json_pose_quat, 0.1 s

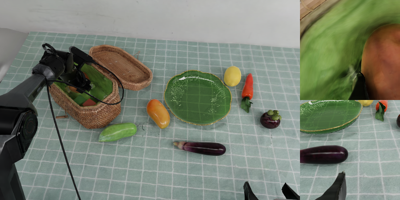R 168 -279 117, 92 10 -38, 7 -99 -9, 99. L 492 322 67, 36 11 -92, -38 -89 -26, 63. Camera -14 3 739, 56 6 -82, 10 -99 0
{"right": {"position": [0.168, -0.279, 0.117], "rotation": [0.059, -0.830, -0.004, -0.554], "gripper": 0.099}, "left": {"position": [0.492, 0.322, 0.067], "rotation": [0.098, -0.957, 0.217, -0.168], "gripper": 0.063}}

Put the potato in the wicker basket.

{"right": {"rotation": [0.059, -0.830, -0.004, -0.555]}, "left": {"position": [0.491, 0.326, 0.057], "rotation": [0.102, -0.957, 0.214, -0.167], "gripper": 0.023}}
